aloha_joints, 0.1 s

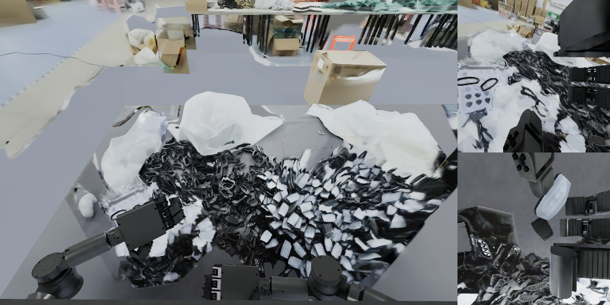R joints -98 91 -143 79 89 -29 52, 240 -1 47, 18 1 -98, -54 -84 -11, 25, tips -59 -73 131, -66 -109 132, -37 -114 121, -6 -90 63. L joints -72 -77 -94 94 -109 -62 -28, 413 221 182, 52 21 -83, 72 -63 29, 58, tips -58 78 132, -68 142 127, -45 167 130, -11 105 32. Torso joints 161. Base. Camera 56 -1 831, 71 0 -70, 0 -100 0
[-1.262, -1.338, -1.643, 1.644, -1.899, -1.088, -0.490, 0.45, -0.058, 0.078, 0.132, -0.068, 0.142, 0.127, -0.045, 0.167, 0.130, -0.011, 0.105, 0.032, -1.718, 1.586, -2.501, 1.371, 1.561, -0.498, 0.913, 0.20, -0.059, -0.073, 0.131, -0.066, -0.109, 0.132, -0.037, -0.114, 0.121, -0.006, -0.090, 0.063, 0.161, 0.000, 0.000, 0.000]

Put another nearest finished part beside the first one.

[-1.262, -1.338, -1.643, 1.644, -1.899, -1.088, -0.490, 0.46, -0.057, 0.078, 0.132, -0.067, 0.142, 0.127, -0.045, 0.167, 0.130, -0.011, 0.105, 0.032, -1.721, 1.629, -2.445, 1.301, 1.586, -0.546, 0.834, 0.20, -0.059, -0.072, 0.132, -0.066, -0.109, 0.132, -0.037, -0.114, 0.121, -0.006, -0.090, 0.064, 0.161, 0.000, 0.000, 0.000]
